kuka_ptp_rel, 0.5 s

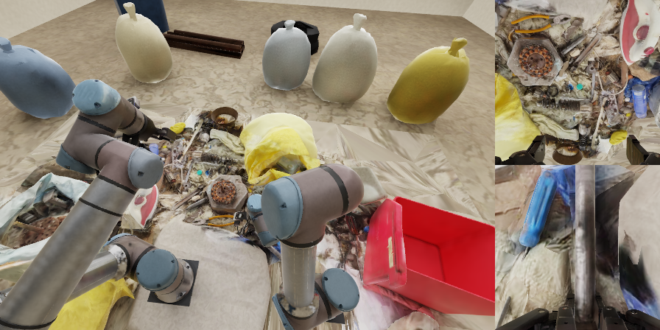R joints 116 -66 143 -167 -90 -26, 267 -12 20, 0 1 -100, -79 61 0, 23. L joints 72 -127 112 -103 -81 -15, 374 351 533, 49 0 -87, 0 100 0, 88. Camera -117 4 1051, 62 4 -78, 9 -100 2

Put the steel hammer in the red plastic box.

R: PTP_REL {A1 -0.42, A2 -15.54, A3 -1.79, A4 17.37, A5 0.00, A6 -0.42}
R: GRIP(0.0)
